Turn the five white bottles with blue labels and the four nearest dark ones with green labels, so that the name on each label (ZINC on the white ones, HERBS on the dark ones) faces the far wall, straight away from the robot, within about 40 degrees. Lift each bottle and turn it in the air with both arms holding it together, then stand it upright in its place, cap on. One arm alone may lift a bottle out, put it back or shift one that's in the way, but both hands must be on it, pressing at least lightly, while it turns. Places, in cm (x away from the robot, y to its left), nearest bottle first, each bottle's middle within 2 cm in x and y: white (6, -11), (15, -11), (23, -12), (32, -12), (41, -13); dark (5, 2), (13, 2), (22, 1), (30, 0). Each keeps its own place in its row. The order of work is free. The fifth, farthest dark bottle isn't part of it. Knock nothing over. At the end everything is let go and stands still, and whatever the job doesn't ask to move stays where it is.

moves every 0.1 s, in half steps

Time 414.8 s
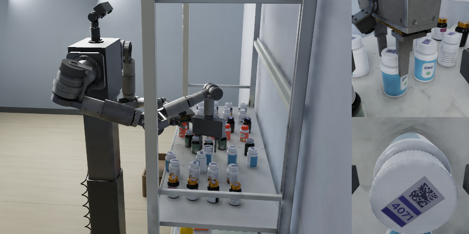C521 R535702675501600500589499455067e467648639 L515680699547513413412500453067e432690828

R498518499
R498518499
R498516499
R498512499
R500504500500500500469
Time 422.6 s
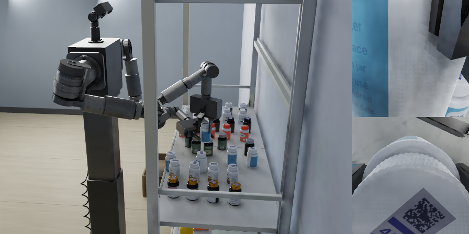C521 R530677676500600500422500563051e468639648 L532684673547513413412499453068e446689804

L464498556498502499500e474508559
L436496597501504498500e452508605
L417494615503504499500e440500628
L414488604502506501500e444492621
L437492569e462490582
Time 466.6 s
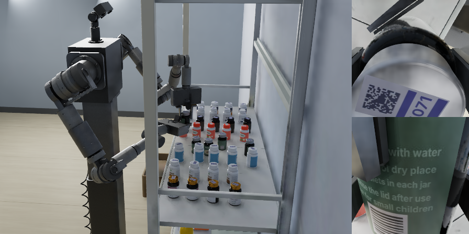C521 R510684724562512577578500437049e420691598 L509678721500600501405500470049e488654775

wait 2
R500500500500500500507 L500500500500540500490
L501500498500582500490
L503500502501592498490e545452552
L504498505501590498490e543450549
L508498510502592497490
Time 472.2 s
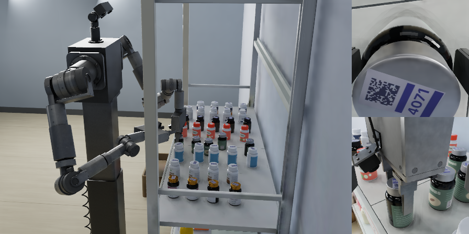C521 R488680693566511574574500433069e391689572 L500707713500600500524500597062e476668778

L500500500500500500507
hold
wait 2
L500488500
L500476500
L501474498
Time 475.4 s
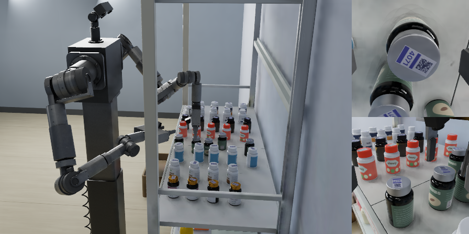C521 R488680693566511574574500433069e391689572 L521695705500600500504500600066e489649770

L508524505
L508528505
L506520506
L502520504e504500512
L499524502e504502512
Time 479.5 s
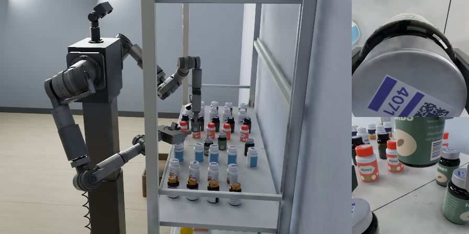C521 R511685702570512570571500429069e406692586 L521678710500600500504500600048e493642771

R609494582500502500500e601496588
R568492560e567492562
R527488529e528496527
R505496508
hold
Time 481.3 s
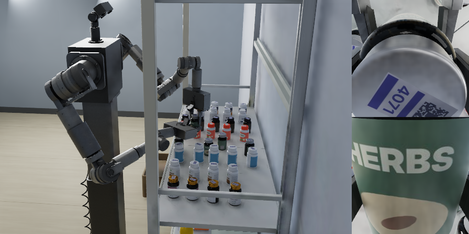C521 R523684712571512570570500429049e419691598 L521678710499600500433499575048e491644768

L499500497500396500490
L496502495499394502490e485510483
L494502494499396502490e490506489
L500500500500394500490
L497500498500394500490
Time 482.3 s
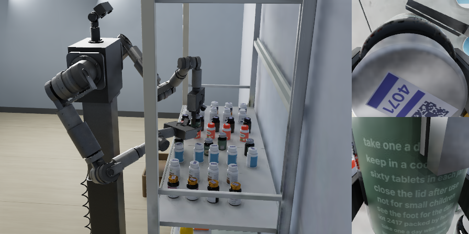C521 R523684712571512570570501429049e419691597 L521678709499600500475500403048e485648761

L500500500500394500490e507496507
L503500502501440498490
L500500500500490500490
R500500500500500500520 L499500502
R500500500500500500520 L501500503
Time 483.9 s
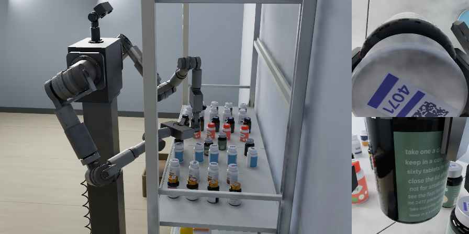C521 R518682706572510569569501428069e412692594 L521678709499600500510500401048e486648762

R413492387500508500500e379504425
R412492396497508501500e383496430
R438496430497506501500e420492451
R472500470e465494477
R493504493
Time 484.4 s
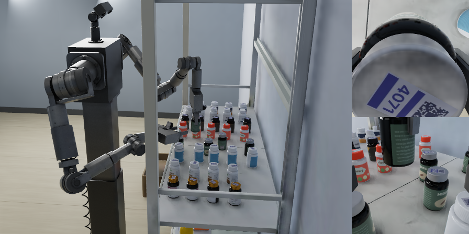C521 R503680688575511565566500424069e392692581 L521678709499600500510500401048e485649763

hold
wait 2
L502554501e489528514
L496650507e465580544
L484676518e455590552
L481600519e472550529
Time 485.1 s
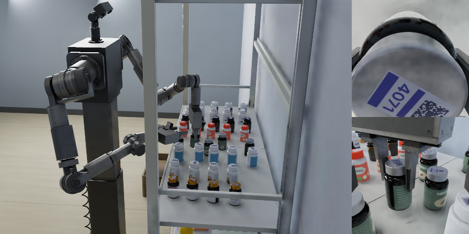C521 R503680688575511565565500424069e392692581 L520702711499600500511500401048e480659769

L490528508
hold
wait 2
L500512500
L500522500
L500522500e514496523
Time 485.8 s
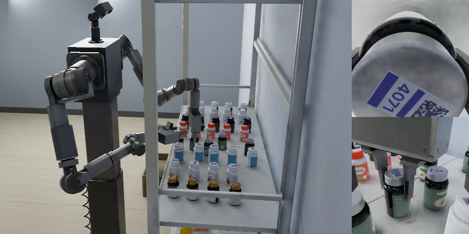C521 R503680688575511565565500424069e392692581 L519706710499600499510499401048e479661770

L499512502500500500518e518492521
L506502509503500499518
L501500503503498499508
hold
hold
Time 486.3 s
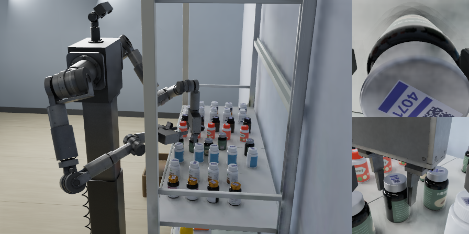C521 R503680688575511565565500424069e392692581 L519707711499600501511501401065e481660773

hold
L500490500
L501476498
L503474499
L503474499e524478515
L501470498e527474517
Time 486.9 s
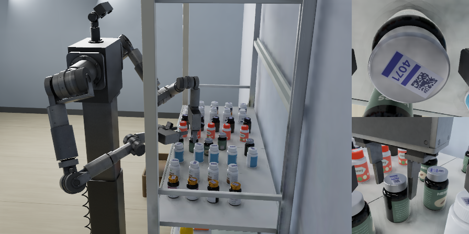C521 R503680688575511565565500424069e392692581 L519702711498600501511501401065e484657773

L508472505
L504474500
L502472501
L502472501e518480509
L501484498498546499500e529470526
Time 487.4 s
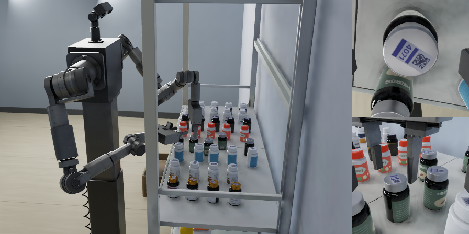C521 R503680688575511565565500424069e392692581 L519695711499600500503500400065e488653774

L505496503498590499500
L507500507501554498500
L506498506501510498500
hold
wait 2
L505500496e502494494
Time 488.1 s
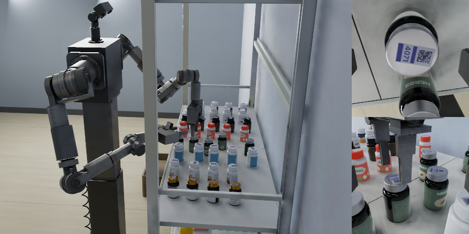C521 R503680688575511565565500424069e392692581 L520695711499600500472499404065e491649778

L521500485e505482484
L539500473502498501500e509468470
L550498466e510456462
L554496463500496500500e511452460
L555496466e510448459
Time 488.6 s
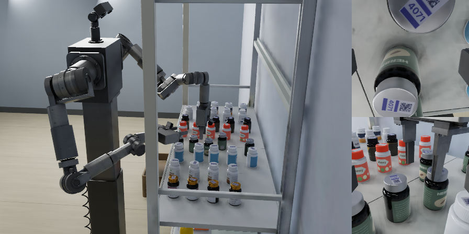C521 R503680688575511565565500424069e392692581 L531695704499600500474500404065e494640770

L549496475501498498500e506452464
L539494480e503460469
L523494486e501474479
L506496494e500490493
hold
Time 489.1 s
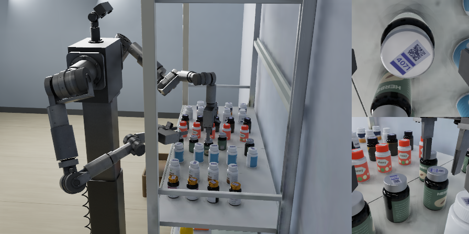C521 R503680688575511565565500424069e392692581 L538695700499600501474500403065e495633764

hold
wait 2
L499512502
L497524501
L494528501
L494518501
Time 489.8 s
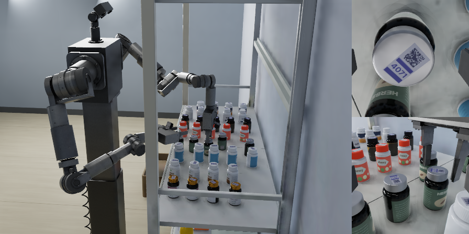C521 R503680688575511565565500424069e392692581 L538698700499600500474500403065e494634765

L499520502
L500526500
L499526502
L499516502
L499516502
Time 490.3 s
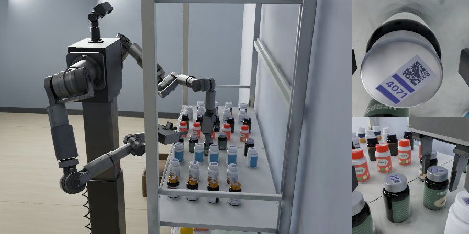C521 R503680688575511565565500424069e392692581 L538703700499600500474500403065e493636765

L500518500
L499518502
L499516502
L500516500
L500510500500498500469
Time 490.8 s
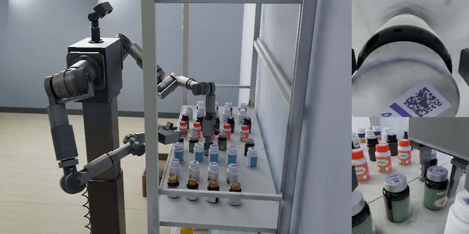C521 R503680688575511565565500424069e392692581 L538707700499600500475500403057e493638765

L497502501500498500469
L498500499500500500487
L500502500500500500487
L500500500500500500487
L500488500
L500476500
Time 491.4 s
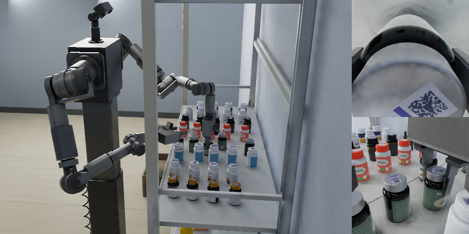C521 R503680688575511565565500424069e392692581 L537707701499600501475500403048e493638765

L500482500
L501482498
L502476501
L503480499
L501494498
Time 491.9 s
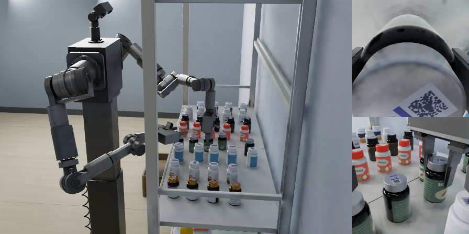C521 R503680688575511565565500424069e392692581 L538702701499600501475500403048e494635765

hold
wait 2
L501452503e508480503
L498360511e523444505
L500338512e526434504
L505412503e513462501
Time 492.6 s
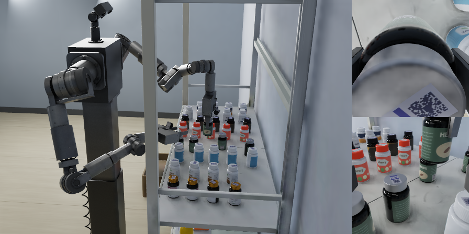C521 R503680688575511565565500424069e393692582 L537679702499600500475500403048e497627765

L504478500
hold
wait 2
R518502505e516502508
R565512518500504500500e550508534
R614518537502508501500e585510564
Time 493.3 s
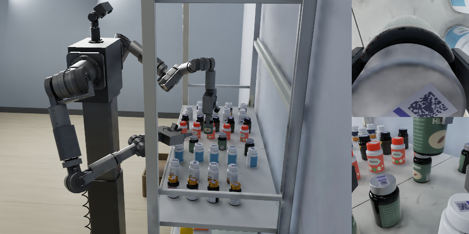C521 R512683690577512563563500423069e399692585 L537678702500600500475500403048e497626765

R640512559503508499500e612504585
R637502571501506498500e616494590
R612494569e600486581
R569490551e565486554
R527492524e528494523
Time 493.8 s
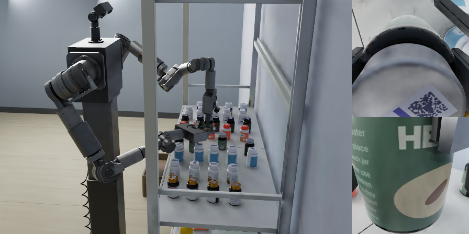C521 R539684703579511560560501420069e420691602 L537678702500600500475500403048e497626765

R506496506
hold
hold
hold
R499500502498502499476
R500500500498502499476
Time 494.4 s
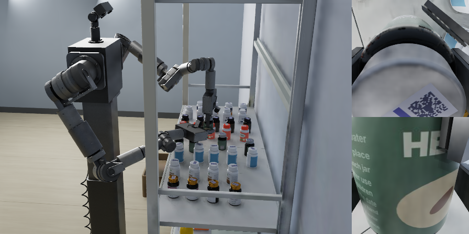C521 R539684704579511560560500420052e421691604 L537678702500600500475500403048e497627765

R499498502502500501491
hold
hold
hold
R500500500500500500506 L500500500500460500490
L500500500500420500490
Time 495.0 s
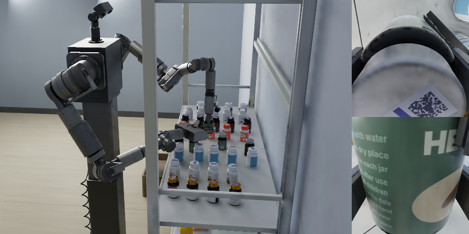C521 R539684704579511560561500420049e420691604 L537678703500600501496501400048e497627765

L497500498499410502490
L496502495499408502490e498502499
L498502496500410500490e502496504
L502500501501410498490
L500500500500408500490
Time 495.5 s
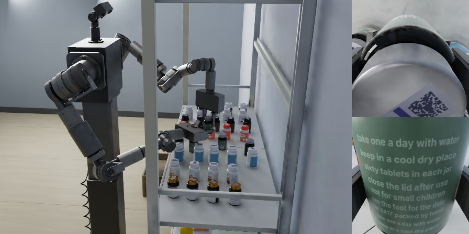C521 R539684704579511560560501420049e420691604 L537678703500600501575501433048e496629763

L498500499499410502490
L497500498500410500490e502498504
L498500496500410500490e504498505
L503500502500450500490
L498500499500490500490
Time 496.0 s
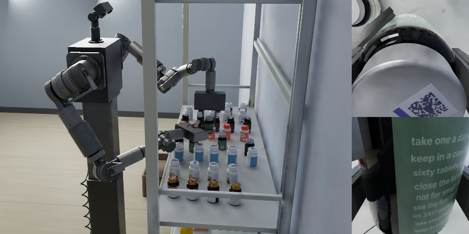C521 R539684704579511560560501420049e420691604 L537678702499600500600501492048e495629762

R500500500500500500520
R500500500500500500520
R500500500500500500506
hold
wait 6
R484500492e484504495
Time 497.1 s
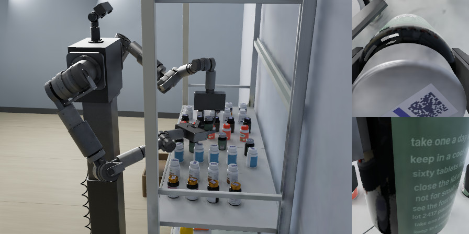C521 R538684704579511560560501420069e418692603 L537678702499600500600501493048e495630762

R444498469e444514476
R401494444e400518455
R376492430e375516444
R380490435e380506447
R415494458e417500463
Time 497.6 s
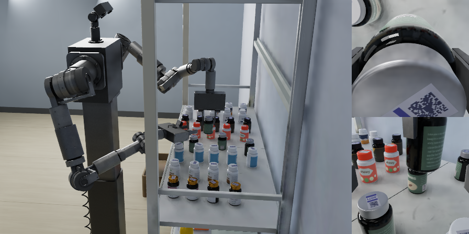C521 R514680691579510560561500420069e397694594 L537678702499600500600501493048e495630762

R464500482e465498485
R492504495
hold
hold
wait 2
L512552508e497526512
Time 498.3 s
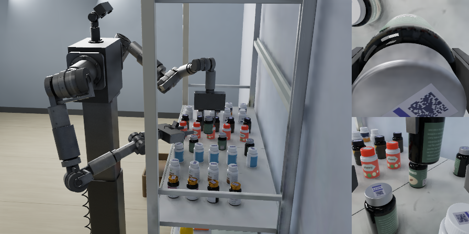C521 R511680690579511560560500420069e393694592 L537679702500600500600500493048e494631763

L529650526e487568532
L523674538e482578539
L504598531e489546524
L497524512
hold
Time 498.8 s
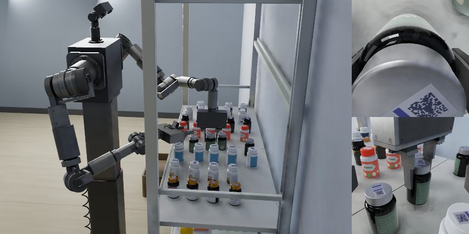C521 R511680690579511560560500420069e393694592 L541704707499600500600501494048e492641767

hold
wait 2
L500512500
L500524500
L498524499
L498512499500500500518
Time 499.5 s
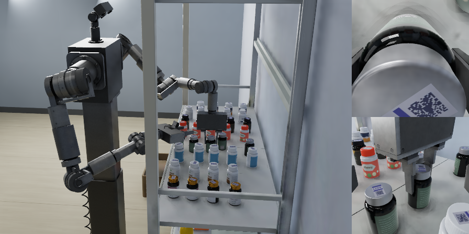C521 R511680690579511560560500420069e393694592 L541706707499600500600501493053e492642767

L499502502500500500518e506496509
L499500502500500500507e508494510
L502502504
hold
hold
L500488500
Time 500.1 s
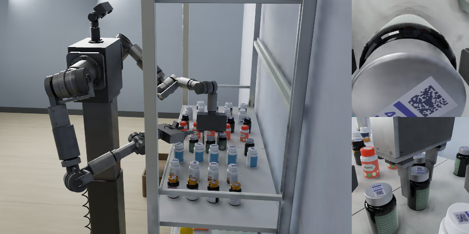C521 R511680690579511560560500420069e393694592 L541707707499600501600501493066e492641768

L499476497
L501474498
L501474498
L501472498
L502472497
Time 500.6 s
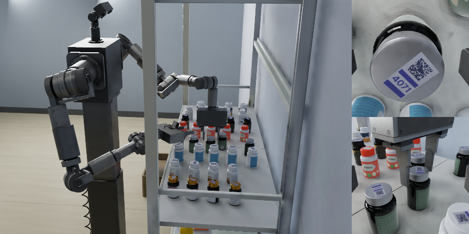C521 R511680690579511560560500420069e393694592 L541701707499600501600501493066e494639768

L502472497
L499472497e512480508
L499474497e512480508
L505484503
L503494499
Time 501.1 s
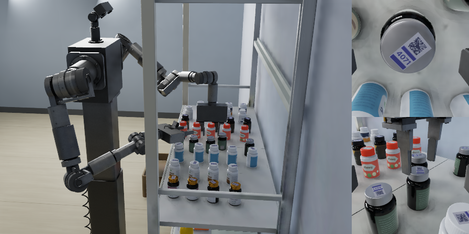C521 R511680690579511560560500420069e393694592 L541695706499600500600501493066e496635769

hold
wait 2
L532502525500496500500e510488511
L588502570500486500500e525462528
L598498584500482500500e527454532
L555494552500490500500e515472517
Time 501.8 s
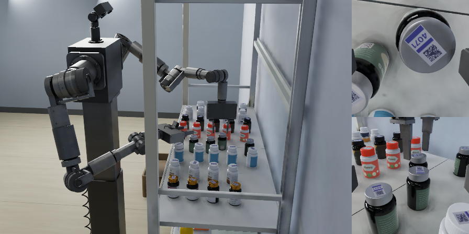C521 R511680690579511560560500420069e393694592 L555695718499600500600501501066e499629773

L515496514
hold
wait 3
L504512498
L508522495
L508526495
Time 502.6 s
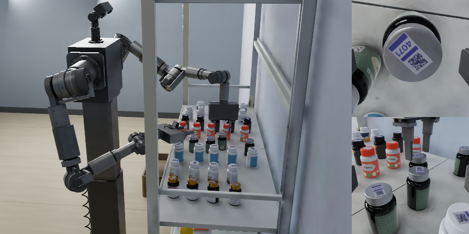C521 R511680690579511560560500420069e393694592 L557698718499600499600501501066e499628772

L505518496
L501520498
L500524500
L499526502
L497516501
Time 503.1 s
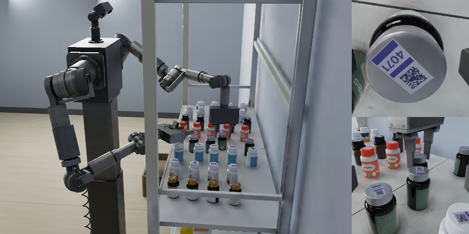C521 R511680690579511560560500420069e393694592 L557703718499600499600501501066e499629771

L498514499e502498504
L500518500e502496504
L502518504
L501516503
L499514502
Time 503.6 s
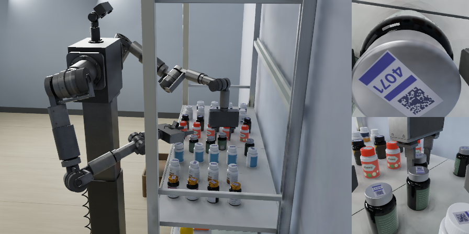C521 R511680690579511560560500420069e393694592 L557707717499600499600501501066e499629771

L500508500500500500469
L500502500500500500469
L500502500500500500487
L500500500500500500487
L500500500500500500487
L500488500
L500476500
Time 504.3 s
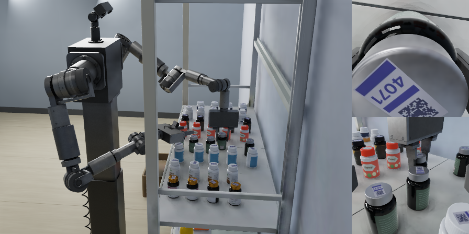C521 R511680690579511560560500420069e393694592 L557707718499600500600501501048e499629771

L500482500
L502482501
L502476501
L503482499
L501492498
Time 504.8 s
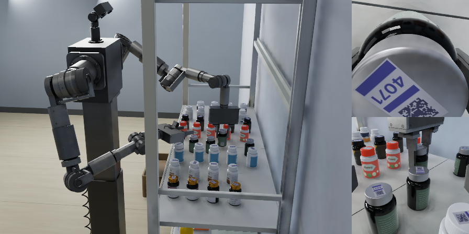C521 R511680690579511560560500420069e393694592 L557702718499600500600501501048e499628771

hold
hold
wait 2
L493474493e502494501
L475416484e507484507
L461376480e510476511
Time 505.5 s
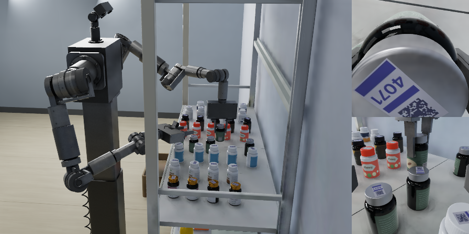C521 R511680690579511560560500420069e393694592 L553691716498600501600502502048e500626772

L468396487e508478510
L489452495e504488505
L500490500
hold
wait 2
L484496492e497506498
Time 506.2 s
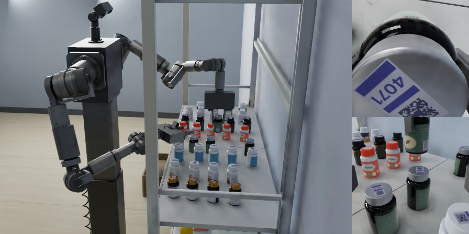C521 R511680690579511560560500420069e393694592 L550681714500600500600500501048e501624773

L450488475e492522495
L423482465e487532491
L435488472e488528492
L471496486e493514496
L493500496
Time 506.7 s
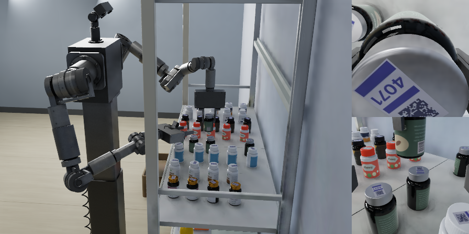C521 R511680690579511560560500420069e394694592 L538678709500600500600500501048e499629772

hold
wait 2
R515502510e514502511
R552510531e548504533
R592516556502502501500e584502558
R612512581e611494575
